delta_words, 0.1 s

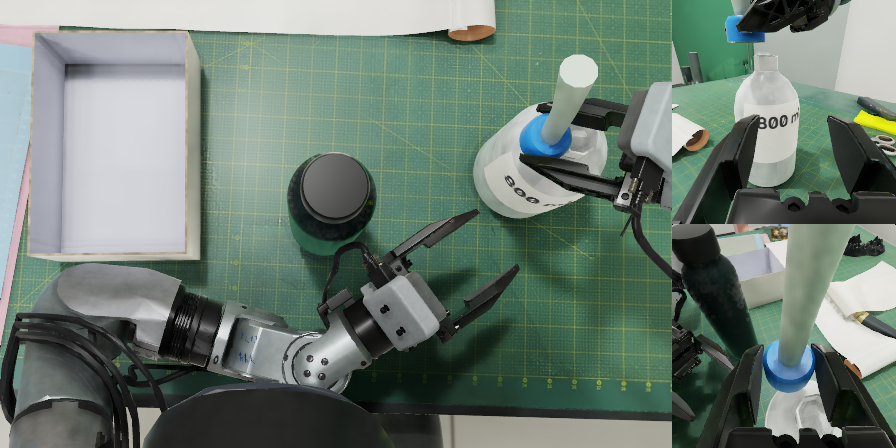R 185 572 128, -84 43 32, 37 4 93, 35. L 157 637 47, 82 -9 56, 56 -1 -83, 51. Camera 784, 5 99 10, 100 -5 0

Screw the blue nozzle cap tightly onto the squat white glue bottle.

R right 11 up 12 away 8 tipaway 1 cw 2 close 35 L right 7 up 2 away 10 tipaway 1 ccw 3 close 1
